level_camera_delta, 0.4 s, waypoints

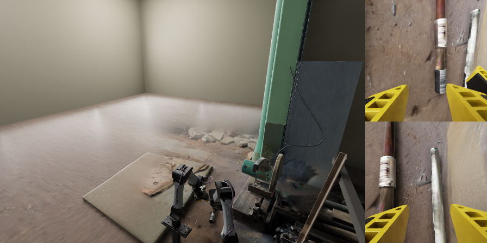R 318 1147 1259, 48 69 54, 87 -28 -42, 52. L 175 1123 1309, 42 89 20, 88 -34 -33, 48. Camera 1262, 0 31 95, 100 0 0

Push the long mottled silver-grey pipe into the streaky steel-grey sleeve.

R539510527495500496501 L500500500500500500501
